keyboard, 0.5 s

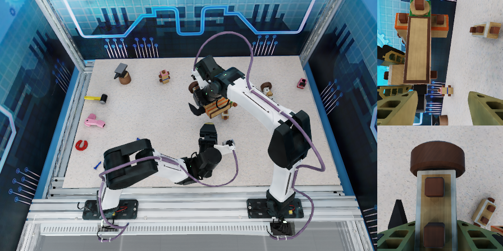R 43 749 550, -23 88 41, 87 0 49, 32. L 70 800 439, 18 12 98, 11 98 -15, 49. Camera 933, -2 87 49, 100 2 0

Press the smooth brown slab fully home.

R> a40 s25 q6 x14 L> a20 r6 s26 i3 q4 j6
